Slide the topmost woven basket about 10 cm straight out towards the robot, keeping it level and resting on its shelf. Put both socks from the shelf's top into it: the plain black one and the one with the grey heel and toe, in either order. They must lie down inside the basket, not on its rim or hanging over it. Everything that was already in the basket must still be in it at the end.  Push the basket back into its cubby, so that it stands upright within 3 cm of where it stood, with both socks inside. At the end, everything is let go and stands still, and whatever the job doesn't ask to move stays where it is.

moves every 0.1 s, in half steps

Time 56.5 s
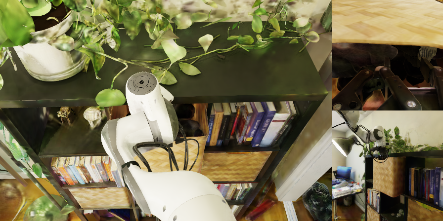C553 R489705381500598521400500497048e527631252

hold
hold
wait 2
R500474494
R502448490
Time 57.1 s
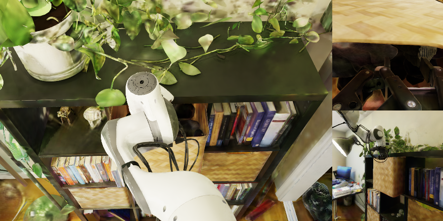C553 R489704380500598522400500497048e527630251

R507420478506500500500
R511402468511500500500
R519404458524500500500
R526414449535500500500
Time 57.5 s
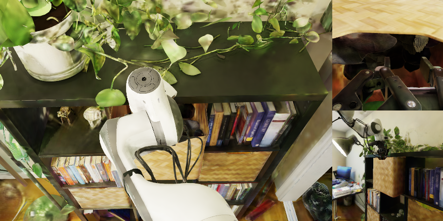C553 R490690377498595530400499497048e529630243

R537438434545500499500
R543456422551502499500
R545490410548502499460
R545514401544504497460
